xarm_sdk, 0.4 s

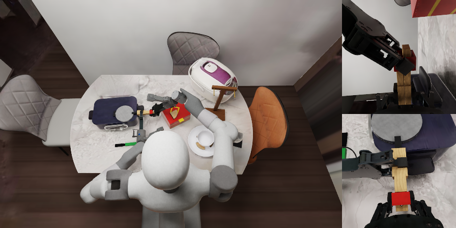R 496 131 112, -3 72 -69, 100 4 0, 30. L 495 197 111, 100 5 0, -1 2 -100, 21. Camera -95 -10 1202, 47 1 -88, 0 -100 -1
right.set_servo_cartesian([496.1, 131.1, 112.3, 179.8, -46.1, 92.5])
right.set_gripper_position(361)
left.set_servo_cartesian([495.0, 197.0, 111.1, -90.3, 1.3, -87.3])
left.set_gripper_position(249)

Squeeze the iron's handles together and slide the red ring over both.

right.set_servo_cartesian([495.9, 142.7, 114.7, 179.9, -46.3, 92.3])
right.set_gripper_position(216)
left.set_servo_cartesian([495.0, 197.2, 110.5, -90.3, 1.3, -87.3])
left.set_gripper_position(0)
